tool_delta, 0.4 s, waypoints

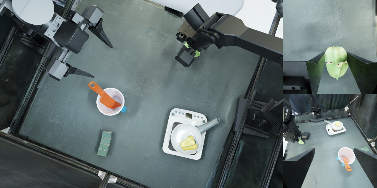R -105 463 125, 67 63 -40, -52 2 -85, 86. L 193 733 251, -16 98 12, 59 0 81, 43. Camera 774, 0 100 8, 100 0 0

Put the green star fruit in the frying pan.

R500500500500500500500 L479392382466517481496
